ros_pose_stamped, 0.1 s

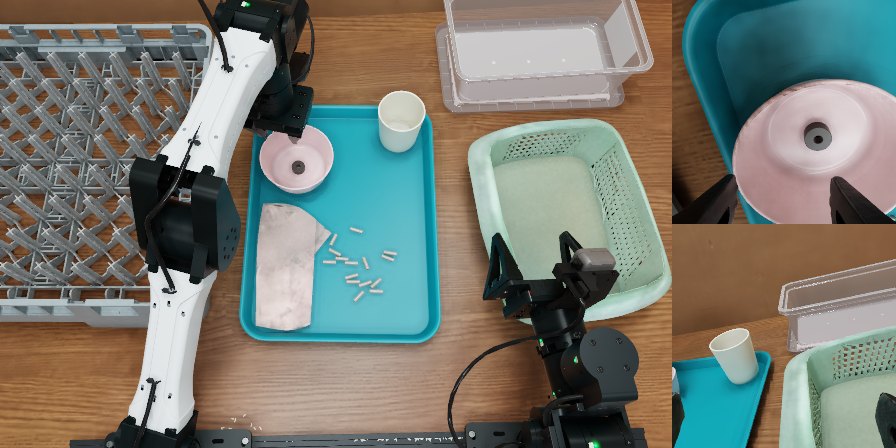R 244 -226 176, 99 10 -10, 8 -97 -22, 93. L 464 106 91, -1 0 -100, -24 -97 0, 47. Camera 9 19 868, 36 1 -93, -2 -100 -1
right_pose: {position: {x: 0.2444, y: -0.2264, z: 0.1763}, orientation: {x: -0.739, y: 0.047, z: -0.663, w: 0.110}}
right_gripper: {position: 0.0928}
left_pose: {position: {x: 0.4641, y: 0.1062, z: 0.0914}, orientation: {x: 0.993, y: -0.122, z: -0.003, w: 0.000}}
left_gripper: {position: 0.0466}

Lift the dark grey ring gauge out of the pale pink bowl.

left_pose: {position: {x: 0.4487, y: 0.0941, z: 0.0701}, orientation: {x: 0.993, y: -0.122, z: -0.006, w: 0.000}}
left_gripper: {position: 0.0463}
